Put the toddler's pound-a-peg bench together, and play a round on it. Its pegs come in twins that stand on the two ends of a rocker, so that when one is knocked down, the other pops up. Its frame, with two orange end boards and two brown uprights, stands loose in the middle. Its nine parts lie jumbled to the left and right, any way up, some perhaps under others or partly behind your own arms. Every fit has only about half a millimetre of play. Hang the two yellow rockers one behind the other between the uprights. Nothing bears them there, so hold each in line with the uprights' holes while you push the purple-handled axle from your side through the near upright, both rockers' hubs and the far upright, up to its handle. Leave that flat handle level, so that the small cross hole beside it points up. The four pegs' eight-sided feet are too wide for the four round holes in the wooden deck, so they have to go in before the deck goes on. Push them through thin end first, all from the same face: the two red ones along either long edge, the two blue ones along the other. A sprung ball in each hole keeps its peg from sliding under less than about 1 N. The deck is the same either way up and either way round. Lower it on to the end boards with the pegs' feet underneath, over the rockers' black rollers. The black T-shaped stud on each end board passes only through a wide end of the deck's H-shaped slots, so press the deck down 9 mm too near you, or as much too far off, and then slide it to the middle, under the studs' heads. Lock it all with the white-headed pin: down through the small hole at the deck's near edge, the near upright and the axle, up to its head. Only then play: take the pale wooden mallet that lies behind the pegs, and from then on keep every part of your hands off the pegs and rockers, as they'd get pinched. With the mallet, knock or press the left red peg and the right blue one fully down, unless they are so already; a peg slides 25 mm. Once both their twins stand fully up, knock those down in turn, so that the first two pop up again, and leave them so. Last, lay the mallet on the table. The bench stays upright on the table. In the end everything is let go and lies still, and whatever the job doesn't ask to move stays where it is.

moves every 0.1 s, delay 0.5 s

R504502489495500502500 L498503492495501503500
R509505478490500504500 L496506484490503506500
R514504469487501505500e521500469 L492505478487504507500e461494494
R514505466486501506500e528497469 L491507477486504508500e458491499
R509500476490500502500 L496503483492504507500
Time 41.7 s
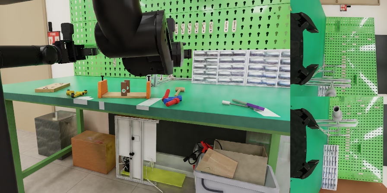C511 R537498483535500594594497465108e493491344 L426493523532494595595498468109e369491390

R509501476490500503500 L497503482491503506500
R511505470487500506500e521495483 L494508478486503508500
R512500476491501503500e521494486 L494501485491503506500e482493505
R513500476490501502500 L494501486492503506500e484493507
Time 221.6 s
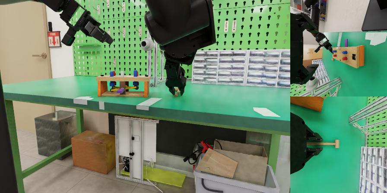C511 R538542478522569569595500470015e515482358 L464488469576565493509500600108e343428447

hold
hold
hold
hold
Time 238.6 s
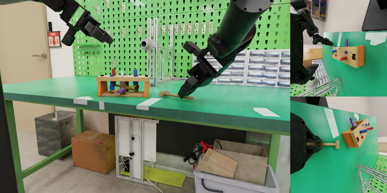C511 R537540451450573547568500573011e545459350 L464488469576565493509500600108e343428447

R499501501500500500511
hold
R504488496
R507475493
R513463491500500500540
R514458490500500500540
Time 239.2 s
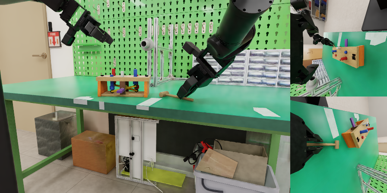C511 R536541451449573547568500573023e545459349 L464488469576565493509500600108e343428447

R514463492501500499540
R511470493501500499540
R505484497500500500540
R503493500500500500531
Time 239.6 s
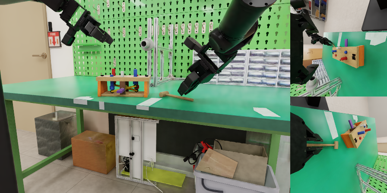C511 R538533449449573546568501574034e548456346 L464488469576565493509500600108e343428447

R500499500500500500516
R500499500500501500505
hold
hold
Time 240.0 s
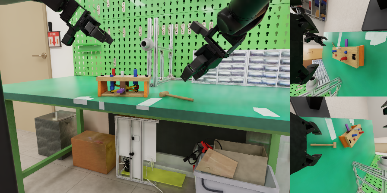C511 R542522446449573546568500574092e552450341 L464488469576565493509500600108e343428447

hold
hold
hold
hold
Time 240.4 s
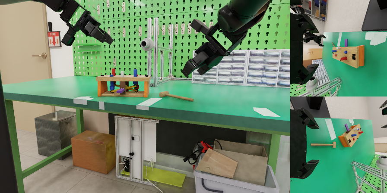C511 R542521446449573546568500574108e552449340 L464488469576565493509500600108e343428447

hold
hold
hold
hold
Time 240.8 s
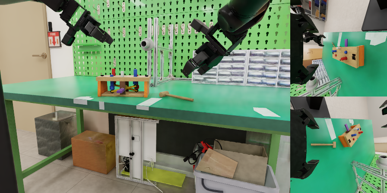C511 R542521446449573546568500573108e552449340 L464488469576565493509500600108e343428447

hold
hold
hold
hold
